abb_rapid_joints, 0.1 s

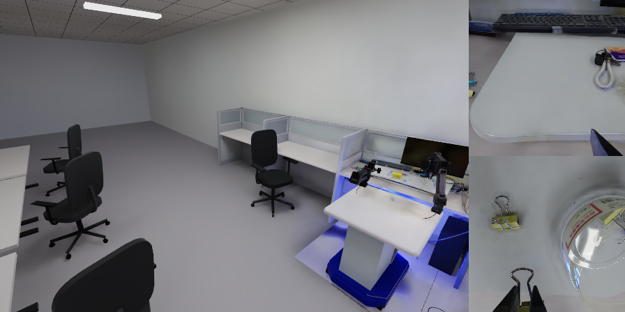R joints 25 130 134 -93 4 21, 404 -141 151, 0 -6 -100, 4 -100 6, 11. L joints -2 2 1 -11 -5 -6, 241 319 137, 97 8 -24, 11 -99 9, 88. Camera -2413 -492 1150, 59 73 -35, 78 -63 0
T_ROB_R: MoveAbsJ [25.2,130.4,133.7,-92.9,4.0,21.3], vmax, fine, tool0;
T_ROB_R: g_MoveTo 10.7;
T_ROB_L: MoveAbsJ [-1.9,1.8,0.7,-10.9,-4.7,-6.4], vmax, fine, tool0;
T_ROB_L: g_MoveTo 87.8;

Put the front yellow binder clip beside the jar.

T_ROB_R: MoveAbsJ [28.8,134.4,137.5,-92.3,4.4,19.5], vmax, fine, tool0;
T_ROB_R: g_MoveTo 0.0;
